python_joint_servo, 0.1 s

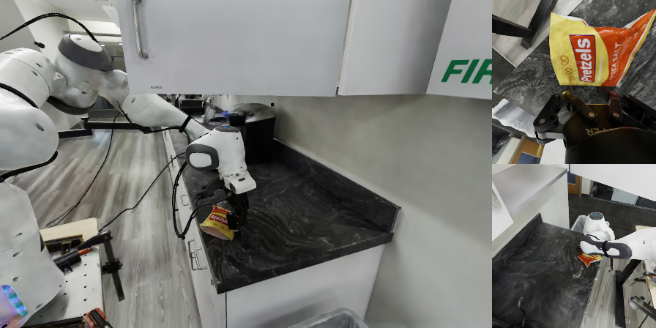R joints -109 -67 118 -124 86 134 3, 538 11 213, 10 -8 -99, 76 65 2, 69. Camera 181 -557 707, 51 78 -36, 84 -54 2
arm.servo_j([-1.904, -1.170, 2.056, -2.157, 1.501, 2.334, 0.059])
arm.gripper.move(0.069)

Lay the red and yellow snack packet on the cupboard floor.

arm.servo_j([-1.891, -1.160, 2.042, -2.182, 1.468, 2.302, 0.074])
arm.gripper.move(0.070)
